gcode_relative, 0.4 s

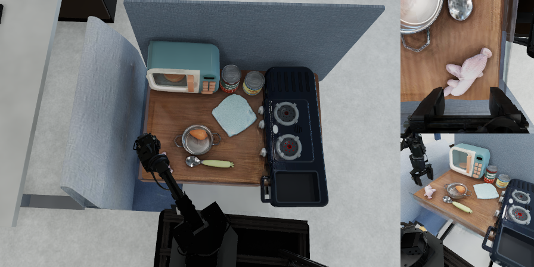R 210 173 75, -3 1 -100, -100 -4 3, 56. Camera 55 18 959, 27 3 -96, 11 -99 0

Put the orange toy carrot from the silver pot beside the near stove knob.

G91 G1 X22.2 Y-25.9 Z12.6 A-0.2 B-2.6 C-2.6 S46.8
